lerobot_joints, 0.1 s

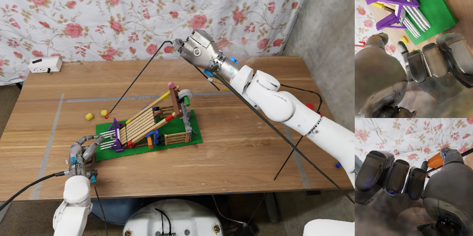R joints -15 -64 -49 -117 -76 -3 -4, 662 -73 386, 91 8 -41, -26 -66 -71, 30, tips -45 -146 239, -44 -186 241, -19 -148 138, 2 -149 134, 22 -157 126. L joints 82 10 -2 -121 -2 32 15, 516 271 79, 67 -64 -37, 39 73 -56, 22, tips -70 153 225, -69 183 225, -35 155 127, -17 158 124, 2 165 116. Camera 33 -8 896, 56 -3 -83, -6 -100 0
{"right_j1.pos": -14.7, "right_j2.pos": -64.2, "right_j3.pos": -48.6, "right_j4.pos": -117.2, "right_j5.pos": -76.2, "right_j6.pos": -2.5, "right_j7.pos": -3.7, "right_grip.pos": 32, "right_thumb_x.pos": -44.8, "right_thumb_y.pos": -145.7, "right_thumb_z.pos": 239.4, "right_index_x.pos": -43.6, "right_index_y.pos": -186.3, "right_index_z.pos": 240.9, "right_middle_x.pos": -18.6, "right_middle_y.pos": -147.5, "right_middle_z.pos": 138.3, "right_ring_x.pos": 2.3, "right_ring_y.pos": -149.2, "right_ring_z.pos": 133.8, "right_little_x.pos": 22.3, "right_little_y.pos": -156.6, "right_little_z.pos": 126.1, "left_j1.pos": 82.2, "left_j2.pos": 10.3, "left_j3.pos": -2.2, "left_j4.pos": -121.3, "left_j5.pos": -1.6, "left_j6.pos": 31.6, "left_j7.pos": 14.6, "left_grip.pos": 23, "left_thumb_x.pos": -70.4, "left_thumb_y.pos": 152.9, "left_thumb_z.pos": 224.7, "left_index_x.pos": -69.4, "left_index_y.pos": 182.5, "left_index_z.pos": 224.9, "left_middle_x.pos": -35.1, "left_middle_y.pos": 155.0, "left_middle_z.pos": 127.3, "left_ring_x.pos": -16.7, "left_ring_y.pos": 158.2, "left_ring_z.pos": 123.7, "left_little_x.pos": 1.6, "left_little_y.pos": 164.7, "left_little_z.pos": 116.3}

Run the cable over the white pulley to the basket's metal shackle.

{"right_j1.pos": -17.5, "right_j2.pos": -65.4, "right_j3.pos": -49.4, "right_j4.pos": -119.9, "right_j5.pos": -84.5, "right_j6.pos": -7.0, "right_j7.pos": -9.0, "right_grip.pos": 0, "right_thumb_x.pos": -44.8, "right_thumb_y.pos": -145.7, "right_thumb_z.pos": 239.5, "right_index_x.pos": -43.5, "right_index_y.pos": -186.3, "right_index_z.pos": 240.9, "right_middle_x.pos": -18.6, "right_middle_y.pos": -147.4, "right_middle_z.pos": 138.3, "right_ring_x.pos": 2.2, "right_ring_y.pos": -149.3, "right_ring_z.pos": 133.6, "right_little_x.pos": 22.3, "right_little_y.pos": -156.7, "right_little_z.pos": 125.9, "left_j1.pos": 82.2, "left_j2.pos": 10.3, "left_j3.pos": -2.2, "left_j4.pos": -121.3, "left_j5.pos": -1.6, "left_j6.pos": 31.6, "left_j7.pos": 14.6, "left_grip.pos": 25, "left_thumb_x.pos": -70.4, "left_thumb_y.pos": 153.0, "left_thumb_z.pos": 224.7, "left_index_x.pos": -69.3, "left_index_y.pos": 182.5, "left_index_z.pos": 224.9, "left_middle_x.pos": -35.1, "left_middle_y.pos": 155.0, "left_middle_z.pos": 127.3, "left_ring_x.pos": -16.7, "left_ring_y.pos": 158.2, "left_ring_z.pos": 123.7, "left_little_x.pos": 1.6, "left_little_y.pos": 164.7, "left_little_z.pos": 116.3}
